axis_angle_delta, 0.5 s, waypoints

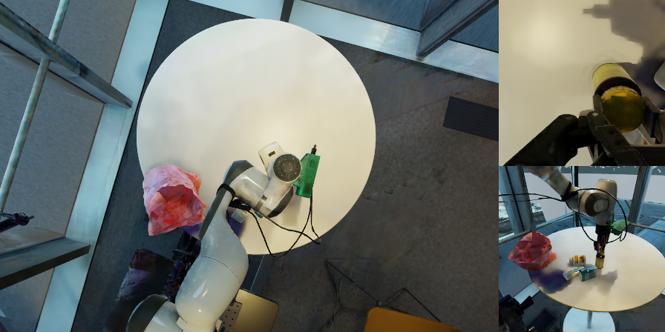R 647 -103 102, 0 0 -100, -99 -12 0, 39. Camera 544 -40 1276, 8 3 -100, 37 -93 0

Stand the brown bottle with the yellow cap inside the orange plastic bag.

position: -1.0 1.2 12.2; rotation: -0.68 -0.73 0.08 0.1; gripper: 0.0
